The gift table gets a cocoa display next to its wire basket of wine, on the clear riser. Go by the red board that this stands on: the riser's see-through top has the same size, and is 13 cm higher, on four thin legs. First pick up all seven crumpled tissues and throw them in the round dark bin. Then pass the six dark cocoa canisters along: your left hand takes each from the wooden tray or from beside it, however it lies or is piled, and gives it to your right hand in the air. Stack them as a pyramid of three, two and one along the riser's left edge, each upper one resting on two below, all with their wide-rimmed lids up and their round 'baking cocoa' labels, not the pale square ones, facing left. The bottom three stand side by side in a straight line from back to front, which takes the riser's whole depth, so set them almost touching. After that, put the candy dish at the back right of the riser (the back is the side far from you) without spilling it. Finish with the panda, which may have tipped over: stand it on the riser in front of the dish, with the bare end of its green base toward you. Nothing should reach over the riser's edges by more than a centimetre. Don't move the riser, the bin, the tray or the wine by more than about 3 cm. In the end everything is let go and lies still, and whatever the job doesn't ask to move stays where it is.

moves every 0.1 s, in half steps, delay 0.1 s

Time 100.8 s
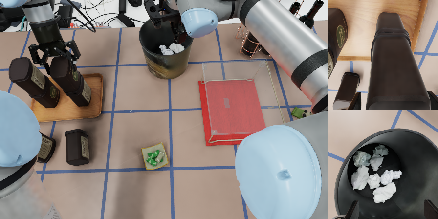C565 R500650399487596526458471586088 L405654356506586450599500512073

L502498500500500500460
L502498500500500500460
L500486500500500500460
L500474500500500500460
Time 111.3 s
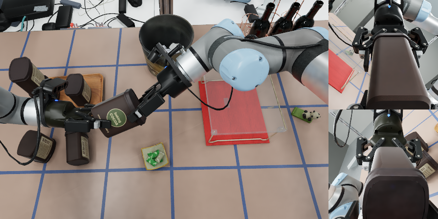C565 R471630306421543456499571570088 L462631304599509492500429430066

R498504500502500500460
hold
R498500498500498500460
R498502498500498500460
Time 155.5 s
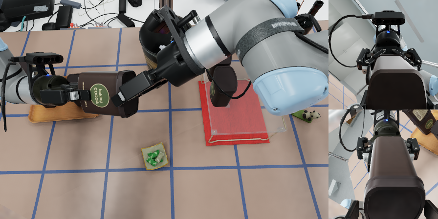C565 R473602303420556481535571561087 L462602308594472479465429439066

R482514496
R488510498
R492508498
R494506500
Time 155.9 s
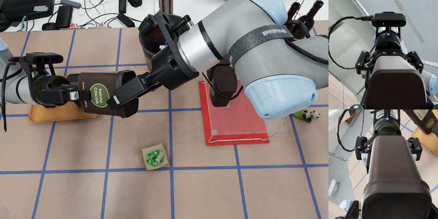C565 R471603303420556481535571561087 L462602308594472479465429439066

R496504500
R498504500500500500460
R498504500500500500460
R498504500500500500460
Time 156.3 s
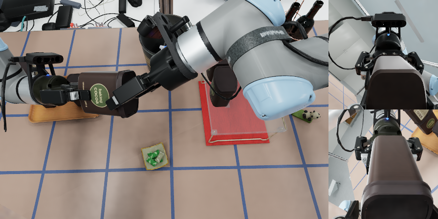C565 R470603303420556481535571561087 L462602308594472479465429439066

hold
R498502500500500500460
R498502500500500500460
R498502500500500500460 L502500500500500500521
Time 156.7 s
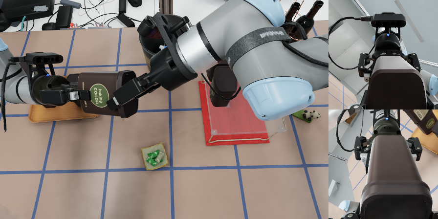C565 R470603303420556481535571561071 L462602308594472479465429439066

R498502500500500500460 L502500500500500500521
L502500500500500500521
L502500500500500500521
R504498500 L502500500500500500519
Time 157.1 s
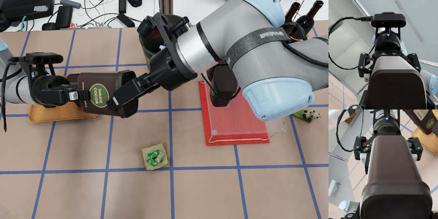C565 R470603303420556481535571561071 L462602308594472479465429439076

R512492502
R516488504
R520484504
R520482506
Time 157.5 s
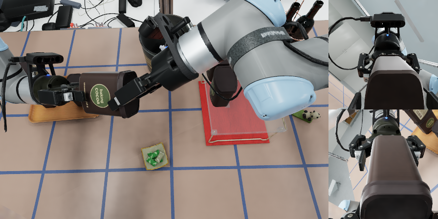C565 R471603303420557481535571561071 L462602308594472479465429439087

R518482504
R516484504
R516484504
R514486504
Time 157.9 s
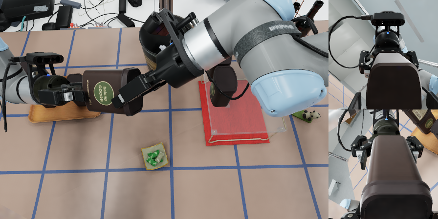C565 R473602303420557481535571561071 L462602308594472479465429439087

R514486504
R512488504
R510488504
R510490502
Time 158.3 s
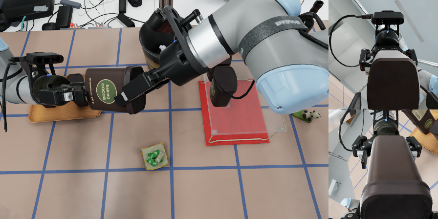C565 R475600304420557481535571561071 L462602308594472479465429439087

R508490502
R508490502
R508490502
R508490502
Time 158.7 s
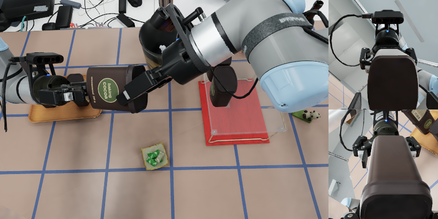C565 R476600304420557481535571561071 L462602308594472479465429439087

R506490502
R506490502
R506490502
R506490502
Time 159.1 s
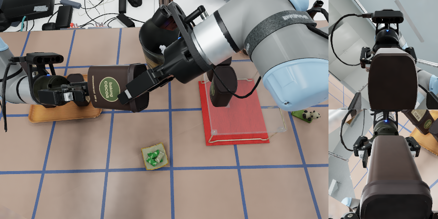C565 R477599304420557481535571561071 L462602308594472479465429439087

R508492502
R508492502
R506492502
R504492502
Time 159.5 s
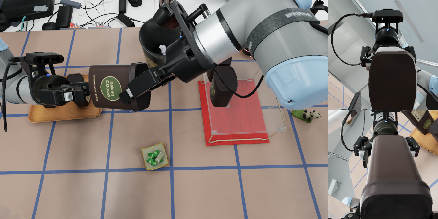C565 R478599304420557481535571561071 L462602308594472479465429439087

R502494502
R502494502
R500496500
R500496500
R500496500
R500496500
R500496500
R500496500
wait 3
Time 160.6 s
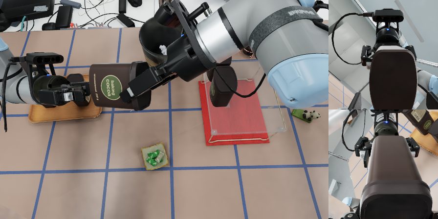C565 R478598304420556481535571561071 L462602308594472479465429439087

hold
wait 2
R518510508492504488490
R560526520472516460490
R606540528456526434490
